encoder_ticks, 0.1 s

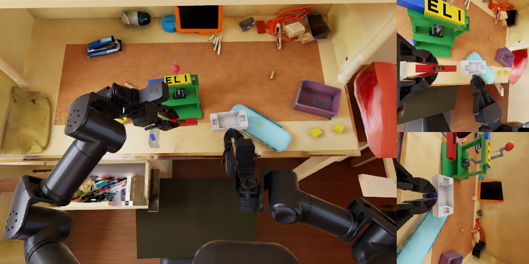R joints -27 -38 57 -130 -72 27 -74, 448 -53 85, 86 9 -50, 11 -99 0, 10. L joints -48 44 -39 -107 4 50 -79, 484 127 124, 4 -60 -80, -100 -7 0, 19. Camera 150 58 974, 33 -1 -94, -2 -100 0
1739,1619,2694,565,1234,2358,1211,10,1503,2547,1606,825,2093,2616,1148,19

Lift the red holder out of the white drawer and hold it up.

1734,1744,2742,624,1288,2377,1162,0,1503,2547,1606,825,2093,2616,1148,0
